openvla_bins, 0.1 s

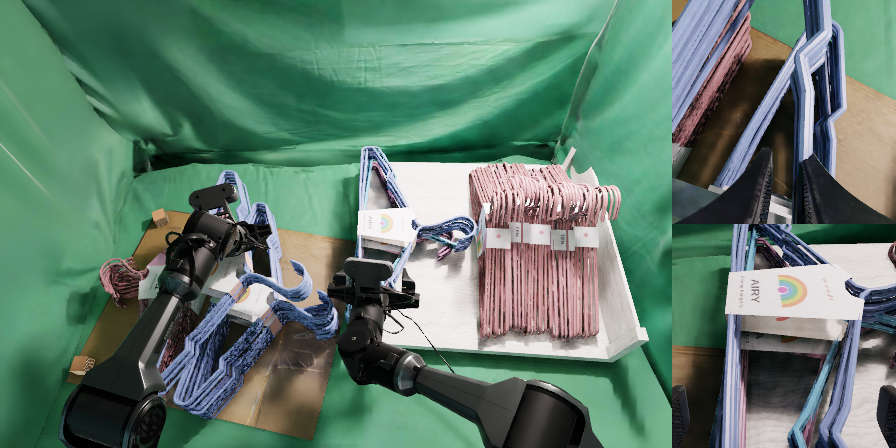R 77 93 835, 18 -45 87, 98 9 -15, 99. L -189 28 843, -5 2 100, 96 -26 5, 14. Camera 910, -8 -54 -84

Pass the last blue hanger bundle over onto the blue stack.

128 128 128 128 128 128 254 128 128 128 128 128 129 0
